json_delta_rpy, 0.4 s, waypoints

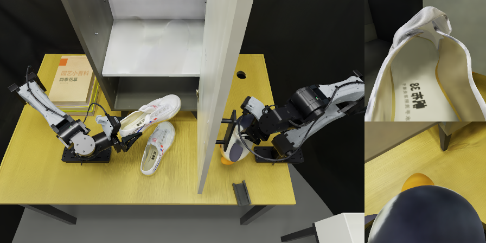R 11 -221 243, 32 52 -79, 85 -53 -1, 79. L 11 171 238, 55 -83 -11, -83 -55 1, 71. Camera -414 0 998, 51 0 -86, 0 -100 0

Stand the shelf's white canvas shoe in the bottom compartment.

{"right": {"rotation": {"roll": -0.1, "pitch": 0.0, "yaw": 0.0}, "grip": 0.39}, "left": {"position": {"x": 101.9, "y": 10.4, "z": -29.5}, "rotation": {"roll": -1.0, "pitch": -1.0, "yaw": 30.8}, "grip": 0.31}}
